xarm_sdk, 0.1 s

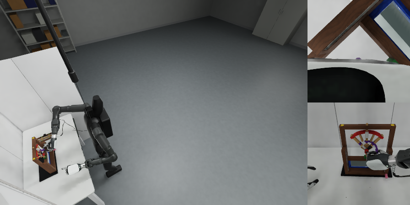R 558 -52 184, 95 -20 -23, -3 69 -72, 16, tips -57 135 171, -53 173 165, -41 122 106, -58 127 97, -85 124 93. L 404 264 171, 66 -61 -44, 69 26 67, 46, tips -5 119 188, -5 185 181, 5 124 115, 24 130 113, 45 130 116. Camera -29 1224 1692, -37 -59 -72, -84 53 0
right.set_servo_cartesian([557.7, -51.8, 183.7, -107.4, 40.6, -113.4])
right.set_gripper_position(139)
right.move_thumb(-57.5, 134.7, 171.4)
right.move_index(-52.7, 173.3, 165.4)
right.move_middle(-40.7, 121.9, 105.7)
right.move_ring(-58.5, 127.2, 97.2)
right.move_little(-85.2, 123.8, 92.6)
left.set_servo_cartesian([404.1, 263.8, 170.6, 123.1, 36.4, 68.0])
left.set_gripper_position(408)
left.move_thumb(-5.1, 118.9, 187.7)
left.move_index(-5.4, 185.0, 181.4)
left.move_middle(4.7, 123.7, 114.6)
left.move_ring(23.5, 129.6, 112.7)
left.move_little(44.6, 130.3, 116.5)

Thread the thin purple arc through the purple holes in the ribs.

right.set_servo_cartesian([557.6, -51.0, 187.7, -105.3, 37.1, -111.7])
right.set_gripper_position(0)
right.move_thumb(-57.7, 133.8, 171.7)
left.set_servo_cartesian([404.1, 263.8, 170.5, 123.1, 36.3, 68.0])
left.set_gripper_position(449)
left.move_thumb(-5.1, 119.2, 187.7)
left.move_index(-5.4, 184.7, 181.4)
